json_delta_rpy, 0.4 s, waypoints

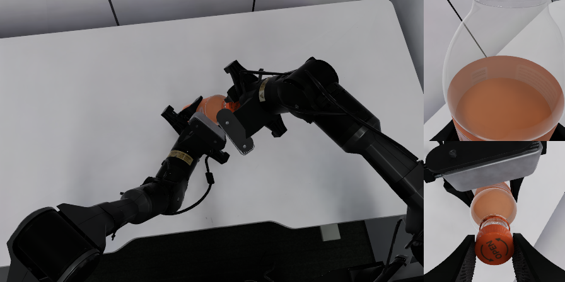R 337 -65 275, 34 33 -88, 72 52 47, 30. L 384 -20 155, 82 -49 -29, -57 -67 -46, 60. Camera 24 22 953, 35 -4 -94, -13 -99 0

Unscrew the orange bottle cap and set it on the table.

{"right": {"position": {"x": -16.8, "y": -63.6, "z": -25.2}, "rotation": {"roll": -7.2, "pitch": 8.3, "yaw": -4.0}, "grip": 0.15}, "left": {"position": {"x": 18.7, "y": 14.7, "z": -1.5}, "rotation": {"roll": -7.9, "pitch": 7.2, "yaw": 1.8}, "grip": 0.20}}
